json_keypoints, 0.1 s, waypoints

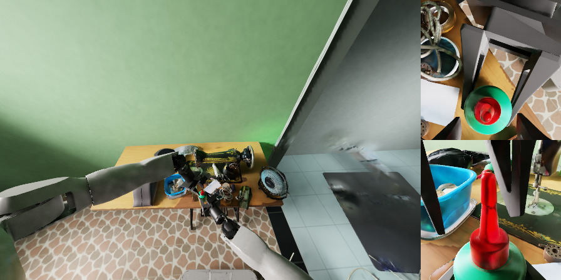R 467 101 46, 79 60 -13, 61 -79 0, 42. L 476 115 95, -31 -49 -82, -85 52 1, 42. Base. Camera 156 61 788, 71 0 -70, 0 -100 0
{"right": {"points": [372.9, 28.6, 62.2, 448.4, 125.6, 46.4, 486.2, 76.2, 46.5]}, "left": {"points": [512.9, 174.0, 193.2, 449.7, 131.3, 95.5, 502.1, 99.1, 95.1]}, "base": [0.0, 0.0, 0.000]}

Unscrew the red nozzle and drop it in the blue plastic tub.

{"right": {"points": [373.0, 28.6, 64.0, 461.3, 108.6, 46.2, 473.4, 92.7, 46.3]}, "left": {"points": [513.9, 172.3, 188.0, 449.9, 129.9, 90.7, 502.9, 96.8, 90.2]}}
